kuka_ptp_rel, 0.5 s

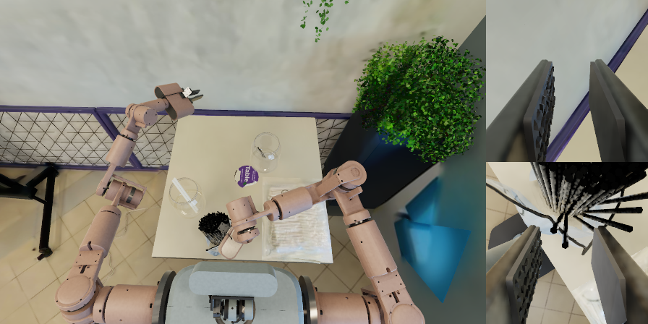R joints 9 110 11 -94 83 92 55, 238 38 243, 22 19 -96, 85 -52 9, 30. L joints -156 -85 124 -52 -54 48 44, 826 209 352, 70 -56 -45, -72 -59 -37, 18. Camera -4 -17 1239, 49 2 -87, 3 -100 0

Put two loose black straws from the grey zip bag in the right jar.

R: PTP_REL {A1 -1.87, A2 1.60, A3 -2.89, A4 0.72, A5 -1.84, A6 -1.38, A7 0.33}
R: GRIP(28.5)
L: GRIP(18.3)
